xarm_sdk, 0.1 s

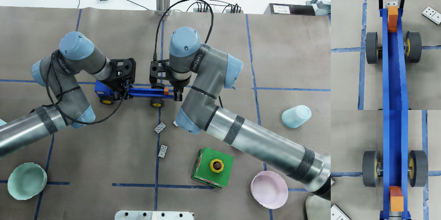R 543 -70 56, 0 -1 -100, 100 -3 0, 31. L 549 115 42, 0 -34 -94, -100 1 -1, 33. Camera 195 -22 807, 35 0 -94, 2 -100 1
right.set_servo_cartesian([543.4, -69.9, 55.6, -180.0, 0.4, 88.4])
right.set_gripper_position(305)
left.set_servo_cartesian([548.6, 115.1, 42.4, -179.5, -20.2, -90.9])
left.set_gripper_position(323)

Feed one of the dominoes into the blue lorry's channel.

right.set_servo_cartesian([543.3, -80.8, 103.4, -180.0, 0.2, 88.4])
right.set_gripper_position(296)
left.set_servo_cartesian([548.5, 115.1, 42.4, -179.6, -20.2, -91.1])
left.set_gripper_position(0)
